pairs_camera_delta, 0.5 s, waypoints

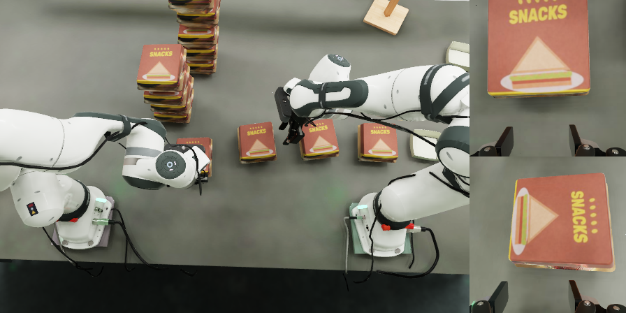R 175 -74 1203, -32 55 77, -13 -83 53, 64. L -153 84 1157, 1 17 98, 100 1 -1, 60. Camera 1242, 0 -33 -94

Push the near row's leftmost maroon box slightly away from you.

R: position x=+0 y=+0 z=+0 rotation rx=-0.1 ry=+0.1 rz=+0.1 grip=-1 | L: position x=-2 y=+11 z=+64 rotation rx=-0.3 ry=-0.5 rz=-0.4 grip=-1
